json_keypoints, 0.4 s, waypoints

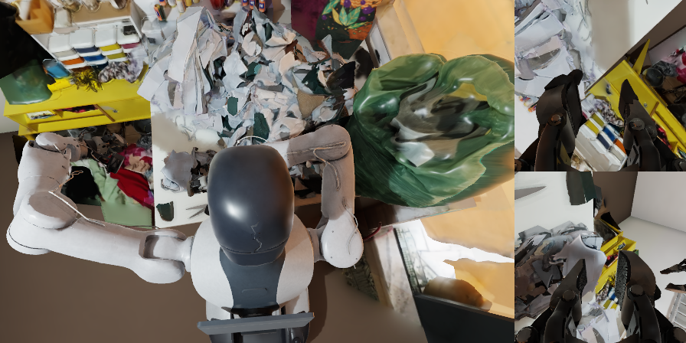R 240 223 192, -10 79 -61, -7 61 79, 30. L 423 482 250, 39 -47 -79, -51 61 -61, 33. Camera -16 -18 1176, 30 -2 -95, -7 -100 -1
{"right": {"points": [251.4, 128.6, 265.0, 241.5, 207.7, 172.0, 237.8, 237.8, 211.2]}, "left": {"points": [376.3, 538.4, 345.0, 409.8, 498.3, 233.7, 436.9, 466.0, 266.3]}}

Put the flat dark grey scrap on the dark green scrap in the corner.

{"done": true}
